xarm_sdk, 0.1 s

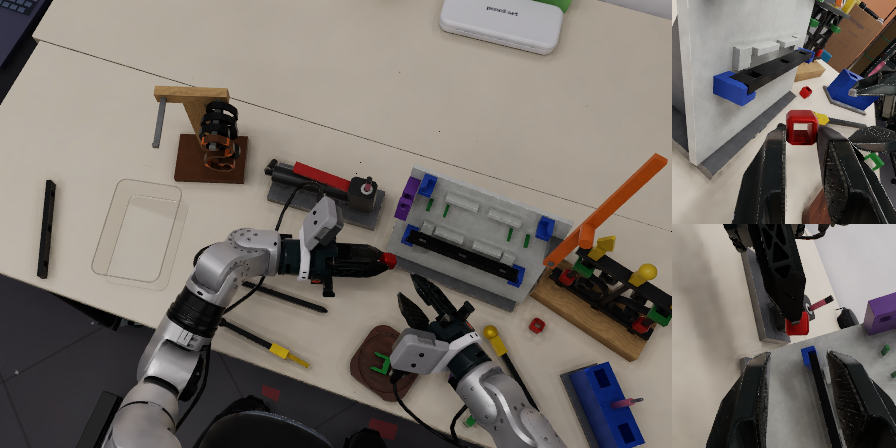R 309 -57 115, 60 76 -24, 58 -21 79, 33. L 337 -7 104, 32 -93 -17, -79 -36 50, 18. Camera 75 -34 922, 34 12 -93, 32 -95 0
right.set_servo_cartesian([309.0, -57.3, 115.2, 106.7, -34.8, 132.0])
right.set_gripper_position(347)
left.set_servo_cartesian([337.1, -6.6, 104.4, 108.5, -58.2, 3.3])
left.set_gripper_position(182)

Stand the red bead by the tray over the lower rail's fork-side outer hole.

right.set_servo_cartesian([320.4, -46.7, 110.2, 106.8, -34.7, 131.8])
right.set_gripper_position(358)
left.set_servo_cartesian([337.2, -6.6, 104.3, 108.6, -58.2, 3.1])
left.set_gripper_position(23)
